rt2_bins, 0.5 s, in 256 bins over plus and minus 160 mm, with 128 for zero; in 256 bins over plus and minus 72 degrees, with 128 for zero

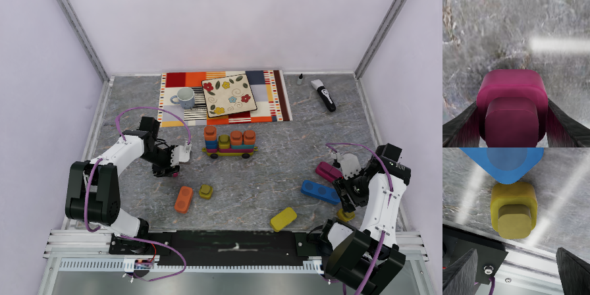R 110 -378 92, 16 6 -98, 41 -91 1, 57. L 256 221 35, 5 -50 -87, -100 -2 -4, 42. Camera -167 8 951, 49 3 -87, 1 -100 -3

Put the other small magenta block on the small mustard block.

0 128 128 128 128 128 128 86 153 94 217 125 117 130 185
